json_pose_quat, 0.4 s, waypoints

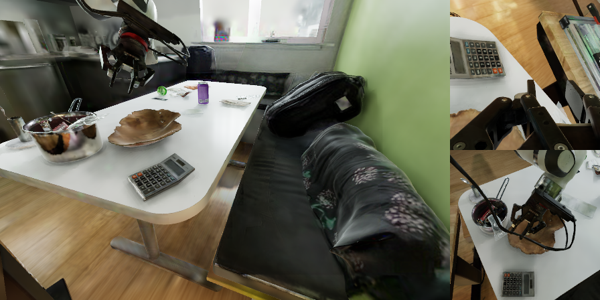R 464 12 215, -61 -54 -58, -79 38 47, 39. Camera 262 -508 314, 67 55 -50, 65 -76 3
{"arm": {"position": [0.464, 0.012, 0.215], "rotation": [0.456, 0.555, -0.695, 0.024], "gripper": 0.039}}

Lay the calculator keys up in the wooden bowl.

{"arm": {"position": [0.543, -0.081, 0.176], "rotation": [0.375, 0.644, -0.657, -0.113], "gripper": 0.038}}
